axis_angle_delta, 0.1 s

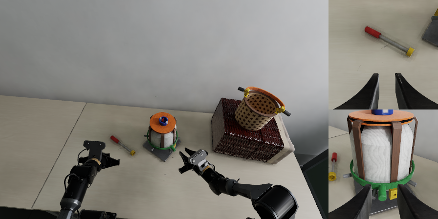R 307 -60 175, 76 60 -24, 62 -78 1, 28. L 236 300 224, 69 1 -72, 1 -100 0, 18. Camera -111 36 962, 66 2 -75, 6 -100 3

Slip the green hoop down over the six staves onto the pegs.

right position: -0.2 0.0 0.0; rotation: -0.18 0.79 0.59 1.1; gripper: 2.8
left position: 0.0 0.0 0.0; gripper: 1.8
